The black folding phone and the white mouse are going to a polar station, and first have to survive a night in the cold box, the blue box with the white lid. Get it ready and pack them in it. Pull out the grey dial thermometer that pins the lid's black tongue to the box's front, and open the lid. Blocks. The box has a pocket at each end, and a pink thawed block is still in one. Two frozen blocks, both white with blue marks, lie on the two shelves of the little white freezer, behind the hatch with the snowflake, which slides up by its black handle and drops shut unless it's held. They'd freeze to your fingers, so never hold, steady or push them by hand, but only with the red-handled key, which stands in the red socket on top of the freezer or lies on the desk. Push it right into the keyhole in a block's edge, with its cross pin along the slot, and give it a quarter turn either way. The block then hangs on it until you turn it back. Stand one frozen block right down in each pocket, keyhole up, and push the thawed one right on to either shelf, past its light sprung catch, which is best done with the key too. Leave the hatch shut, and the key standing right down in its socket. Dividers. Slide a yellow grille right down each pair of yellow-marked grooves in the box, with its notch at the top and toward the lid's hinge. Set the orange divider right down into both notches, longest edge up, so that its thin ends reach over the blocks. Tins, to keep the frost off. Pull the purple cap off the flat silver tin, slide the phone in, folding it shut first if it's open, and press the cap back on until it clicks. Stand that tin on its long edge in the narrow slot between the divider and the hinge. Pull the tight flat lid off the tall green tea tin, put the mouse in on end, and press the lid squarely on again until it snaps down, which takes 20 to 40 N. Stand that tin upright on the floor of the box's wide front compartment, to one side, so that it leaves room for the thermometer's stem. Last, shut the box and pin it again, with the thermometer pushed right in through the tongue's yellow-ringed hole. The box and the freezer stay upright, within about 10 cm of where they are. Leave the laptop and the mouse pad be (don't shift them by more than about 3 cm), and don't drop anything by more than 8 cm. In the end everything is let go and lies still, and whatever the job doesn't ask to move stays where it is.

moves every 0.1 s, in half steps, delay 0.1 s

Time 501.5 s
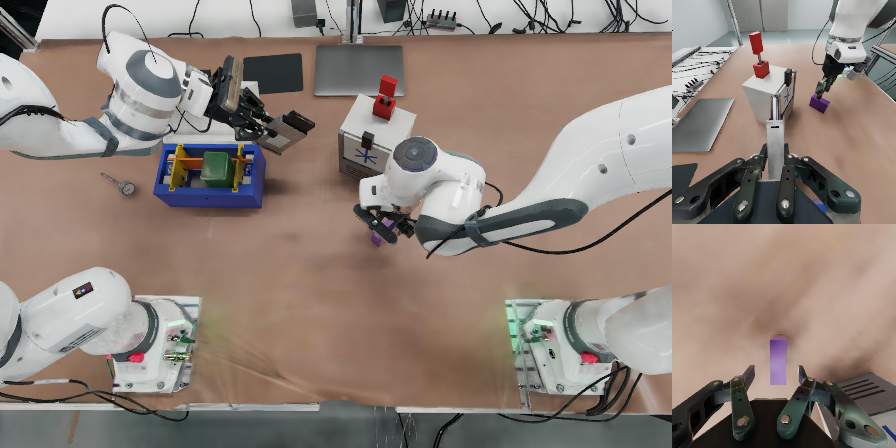C572 R530714318501600501428500570064e614574283 L457679368572570500501500400025e381567274

R494552495
R492546496497504505500
R492546494497504505500
R492542494497504505500
R492540494497504505500
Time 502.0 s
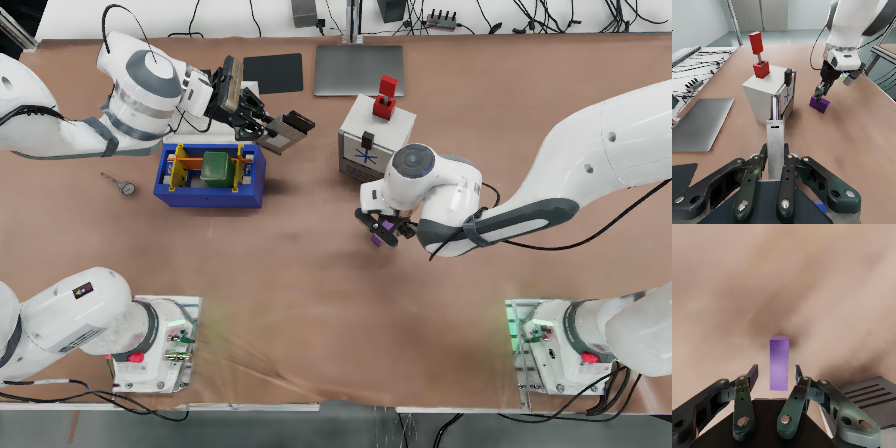C572 R531719318502600501428500569059e613576286 L457679368572570500501500400025e381567274

R492532494497504503500
R490532495497506503500
R488532495497506505500
R487534498499504504500
R487536498497504505500
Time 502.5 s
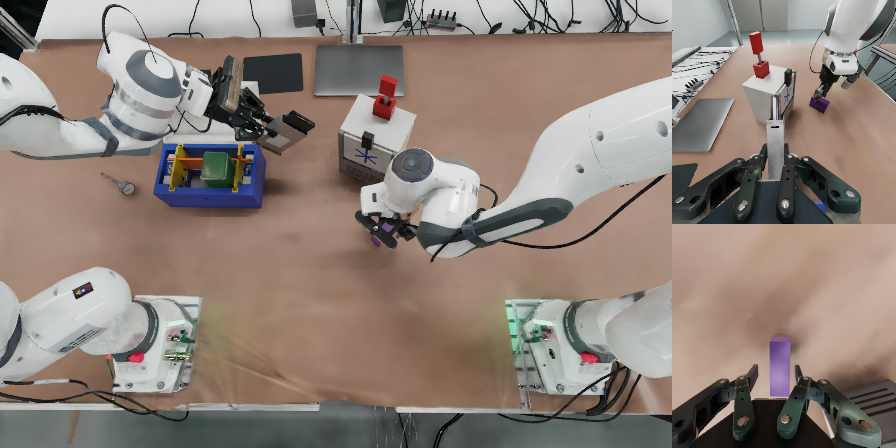C572 R531723318502600501428501569059e612577287 L457679368572570500501500400025e381567274

R488532495497504505500
R486526496497504505500
R487520498497504505500
R487516498497504505500
R487516500497504505500
